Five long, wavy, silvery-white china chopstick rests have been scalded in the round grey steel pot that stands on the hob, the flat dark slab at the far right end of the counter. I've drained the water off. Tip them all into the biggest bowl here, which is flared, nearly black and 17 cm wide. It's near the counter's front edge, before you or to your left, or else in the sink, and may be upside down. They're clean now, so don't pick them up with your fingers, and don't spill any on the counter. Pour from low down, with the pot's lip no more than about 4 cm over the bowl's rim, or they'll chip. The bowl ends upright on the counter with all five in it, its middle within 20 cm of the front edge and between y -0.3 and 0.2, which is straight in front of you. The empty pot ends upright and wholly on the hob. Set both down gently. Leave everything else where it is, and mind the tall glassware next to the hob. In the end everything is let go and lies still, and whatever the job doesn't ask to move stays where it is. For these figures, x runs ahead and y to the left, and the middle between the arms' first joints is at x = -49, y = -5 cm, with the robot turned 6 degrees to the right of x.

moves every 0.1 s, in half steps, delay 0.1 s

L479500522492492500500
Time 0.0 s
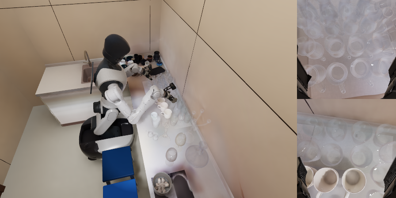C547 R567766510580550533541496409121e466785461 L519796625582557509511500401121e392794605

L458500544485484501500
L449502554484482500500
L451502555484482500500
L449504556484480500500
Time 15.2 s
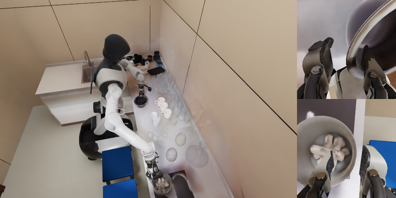C547 R514796323526561425406499466041e437726408 L484827561499594465499465406039e431766647

R496516483 L505452522
R497516487 L509454525495502493500
R498522489 L507446532490502492500
R496526489 L510438539488500489500
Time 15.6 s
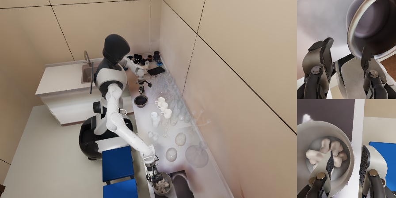C547 R514799320526561425406499466041e440728409 L485815566502593462497462407039e429761652

R495518493 L507460526493500492500e479466530
R497518495 L508460528492500492524e475464531
R498524498 L508448539488504487524
R498530500 L514442546487502485514
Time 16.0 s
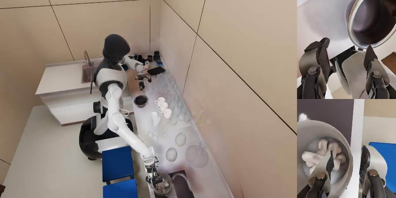C547 R513803318526561425406499467041e443730409 L486805572508589455493455411054e423754658

R498522502 L508462530490500490500
R498520502 L509462533490500490515
R498524500 L508450537484502488515
R498528500 L514442548485500484509
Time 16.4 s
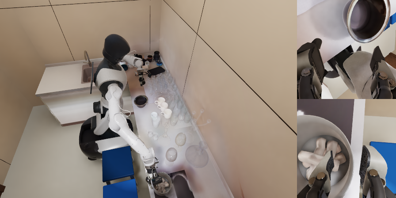C547 R513807319526561425406499467041e445732410 L488794578514583446487448416072e414749663

R498520500 L511464535490500490500
R498510500500500502460 L509464535490500490515
R498502500500500502460 L510452539485502486515
R498502500500500500474 L514444550485500484509
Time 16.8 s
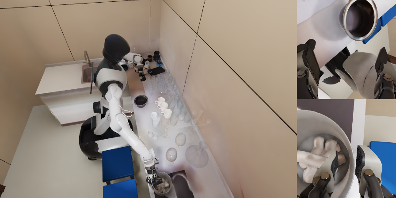C547 R513810319525562425406498466019e447733410 L490784585520575438480441422086e406742666

R498502500502500500489 L510464537492500492500
R498502500502500500490 L510464537492500492515
R498502502500500500490 L510450539485502486515
L514448548485500484509
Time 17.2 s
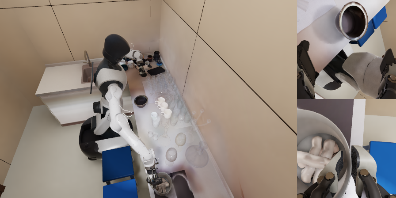C547 R513810318525562426406498466011e447733410 L492774592525567430473435429101e399736668

L509466535490500490500
L508472528493500492514
L507470526492500492514
L507472526493500494509
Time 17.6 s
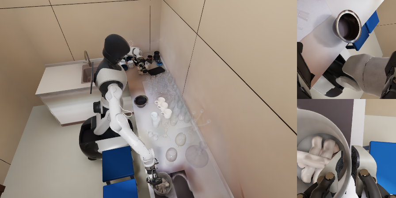C547 R513810318526562425406498466011e447733410 L493765598530558424466432435115e395730669

L505480522495500495500
L505482515495500495500
L505486515497500497500
L503488513497500497500
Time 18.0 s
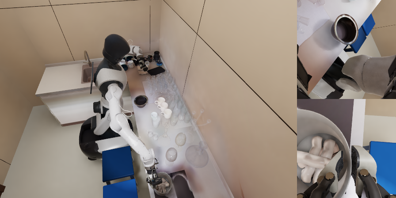C547 R513810318526562426406498466011e447733410 L494760602531554422464431438119e394727669

L504488509497500495500
L504490509497500497500
L502490511497500497500
L502492509
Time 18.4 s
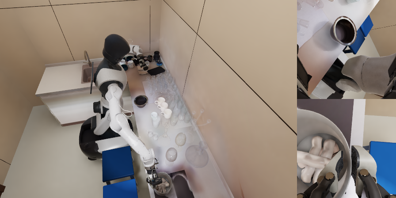C547 R513810318526562426406498466011e447733410 L495758603532551420462430440119e393727669

L503496505
hold
hold
hold
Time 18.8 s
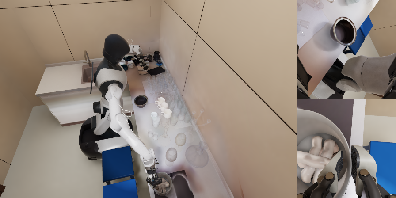C547 R513810318526562426406498466011e446732410 L495757604533551420462430440119e393726669

R496476507502496500490
R493454515502492500490
R488432526501484496490
R481420533501478494490
R470420543503474495490
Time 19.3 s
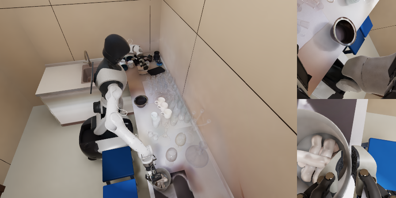C547 R511805325531565431410497457011e436726408 L495757604533551420462430440119e393726669

R469420548501470494490
R465422556501466494490
R464422560503464495490
R472430553501468496490
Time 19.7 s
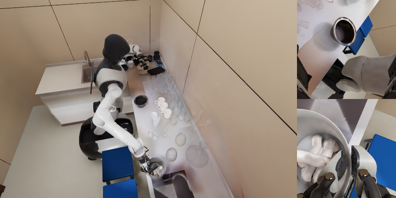C547 R505793339548568444423501436011e418713410 L495757604533551420461430440119e393726669

R482440545499472496490
R493452552499470496490
R498456557499468496490
R504464558499466496490
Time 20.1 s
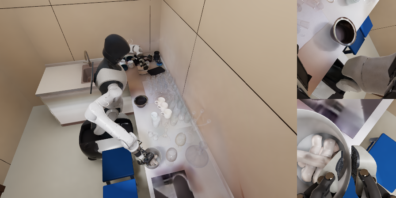C547 R502785352560569459441503419011e406705414 L495757604533551420461430440119e393726669

R508468557497466495490
R511474560497468495490
R513478560499468496490
R517478561499466496490
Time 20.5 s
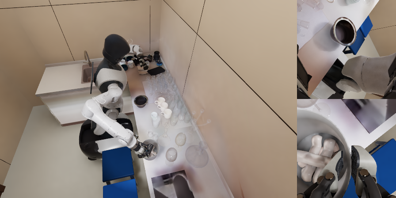C547 R503783367569569476463504407011e401701418 L495757604533551420461430440119e393726669

R517478561497466495490
R517478561497468493490
R515478561499468494490
R515478563499468496490
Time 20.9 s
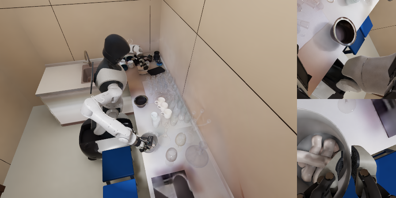C547 R505782381573569494488504401011e400700419 L495757604533551420461430440119e393726669

R517478563499468496490
R514480565499470496490
R511484564499472496490
R510484566499470494490
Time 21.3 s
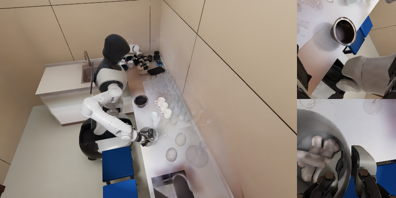C547 R506781396572569511511505401011e399699420 L495757604533551420461430440119e393726669

R510484568499470494490
R509482570499472494490
R509482572499472494490
R509484563501476494490
